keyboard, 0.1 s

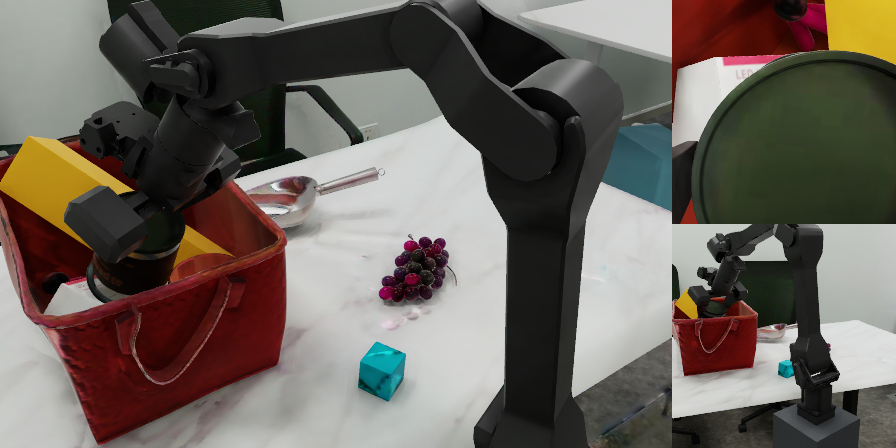R -202 346 536, -51 81 27, 46 0 89, 86. Camera 519, 0 53 85, 100 0 0

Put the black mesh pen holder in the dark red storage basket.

> d2 r5 s1 x1
